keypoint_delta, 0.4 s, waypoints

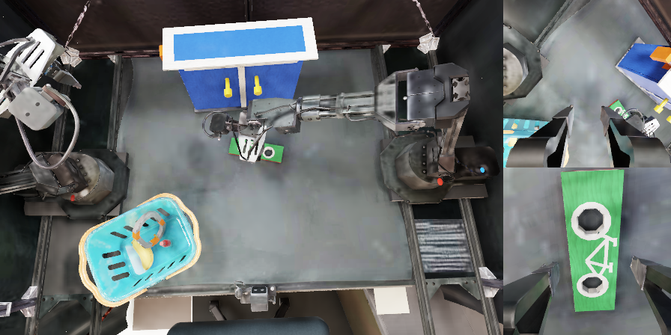R 3 774 267, -3 100 0, 18 0 98, 63. L -346 474 273, 20 96 18, 69 -26 67, 27. Camera 814, -1 97 25, 100 1 0

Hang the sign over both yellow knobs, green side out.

R502526499508500495509500503 L500500500503499503497501497
